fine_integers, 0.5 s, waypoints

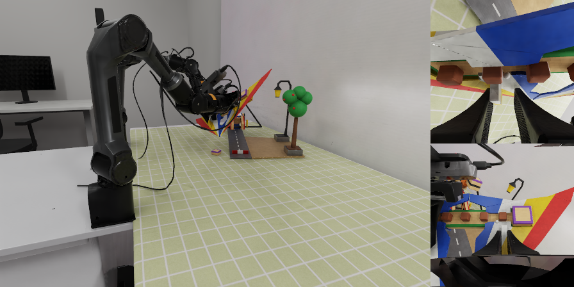R 409 -58 212, 86 50 -10, 47 -70 54, 7. L 352 31 147, 21 -46 -86, 42 -76 50, 24. Camera 32 -842 319, 35 89 -28, 93 -36 1
40871,-5804,21219,19702,11992,20849,726,35206,3070,14654,25392,6443,1255,2419

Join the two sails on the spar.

40685,-5732,20619,19964,11977,20739,0,35392,2998,15254,25046,6526,1602,5750
